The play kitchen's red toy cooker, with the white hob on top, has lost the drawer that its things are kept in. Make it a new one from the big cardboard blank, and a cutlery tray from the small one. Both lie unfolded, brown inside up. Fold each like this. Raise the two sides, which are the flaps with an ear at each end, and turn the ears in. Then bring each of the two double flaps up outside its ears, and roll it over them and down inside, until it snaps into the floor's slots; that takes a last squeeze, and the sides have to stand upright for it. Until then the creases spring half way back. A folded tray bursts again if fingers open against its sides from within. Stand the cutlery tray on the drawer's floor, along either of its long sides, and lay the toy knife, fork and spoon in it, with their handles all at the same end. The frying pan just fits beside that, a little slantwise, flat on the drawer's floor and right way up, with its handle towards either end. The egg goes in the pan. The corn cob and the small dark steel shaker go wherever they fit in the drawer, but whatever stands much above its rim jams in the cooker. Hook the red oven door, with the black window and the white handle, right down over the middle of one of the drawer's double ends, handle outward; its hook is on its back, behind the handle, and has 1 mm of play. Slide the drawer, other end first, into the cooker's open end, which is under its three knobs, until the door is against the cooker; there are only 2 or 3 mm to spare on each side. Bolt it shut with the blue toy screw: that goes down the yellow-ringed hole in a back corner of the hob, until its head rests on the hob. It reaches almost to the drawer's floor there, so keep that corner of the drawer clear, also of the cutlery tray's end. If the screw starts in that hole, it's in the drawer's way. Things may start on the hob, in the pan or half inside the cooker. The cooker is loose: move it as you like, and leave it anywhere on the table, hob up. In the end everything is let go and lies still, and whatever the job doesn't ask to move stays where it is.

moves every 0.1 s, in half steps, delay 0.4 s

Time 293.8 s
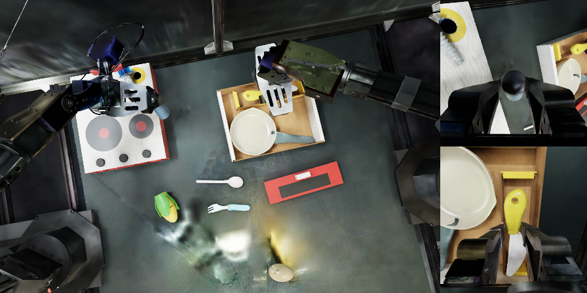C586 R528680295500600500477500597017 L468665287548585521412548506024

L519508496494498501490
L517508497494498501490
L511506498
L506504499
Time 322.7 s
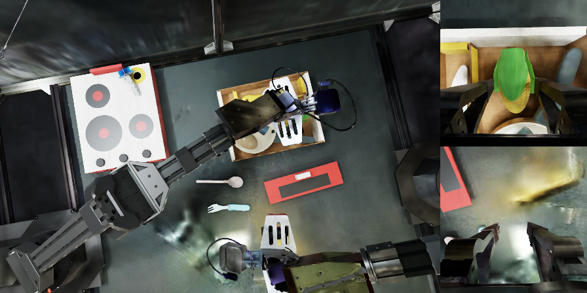C586 R530673210500600500502500400033 L548689282540591508480500598048

L497500507
L497502507
L497500507
L495502507
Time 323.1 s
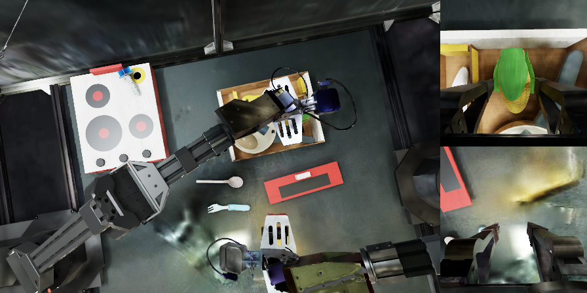C586 R530673210500600500502500400033 L548689283541591509480500598048

L495502507
L497500507
L497502507
L497500507
R477510516 L497500506500498500514
R455520534 L497500506500498500506
R442522546 L499500504
R434520557 L501492504
R432522556 L502490502
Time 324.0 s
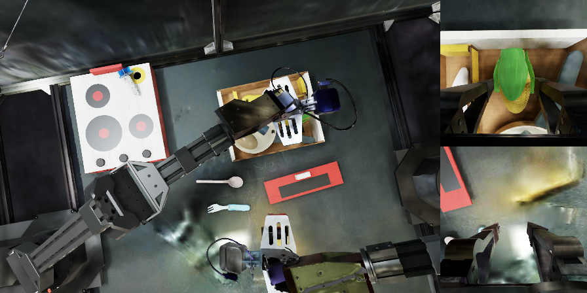C586 R530673209500600500502500400033 L548689283541591509480500598048

R437520551 L501490504
R442530548 L502482502
R447542543 L502472502
R454540536 L502468502
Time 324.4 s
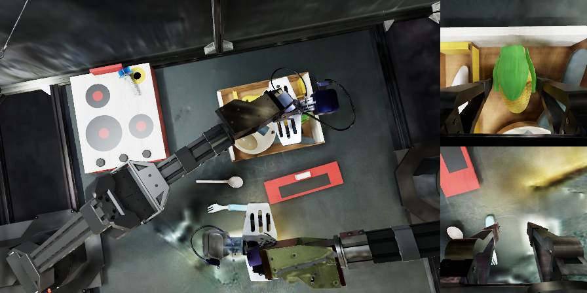C586 R521678216501600500503500400033 L548691283540591509480499598054

R471536525 L503440505
R483532513 L507414505
R491526506 L507390507503500493500
R495522507 L504378509505500493500
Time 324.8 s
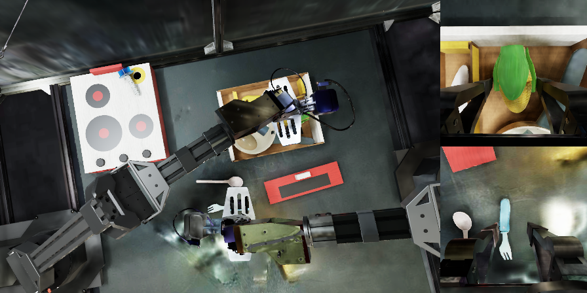C586 R512685223502600500502500400033 L547691283539592508480500598053

R498520508 L502370511506500491500
R500512508 L502396511506498491500
R500508508 L477418516507498495500
R500508508 L450428519508498500500
